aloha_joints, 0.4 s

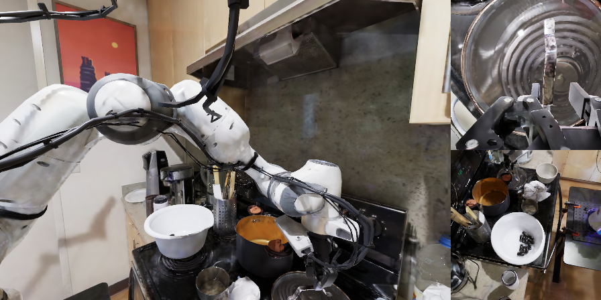R joints -15 37 -9 -94 9 131 4, 640 -260 84, 3 4 -100, 54 84 4, 37. Camera 145 -452 518, 64 75 -12, 76 -65 0
[-0.262, 0.642, -0.157, -1.644, 0.158, 2.294, 0.064, 0.43]

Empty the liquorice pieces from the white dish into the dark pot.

[-0.343, 0.267, -0.097, -2.106, 0.381, 2.368, -0.154, 0.52]
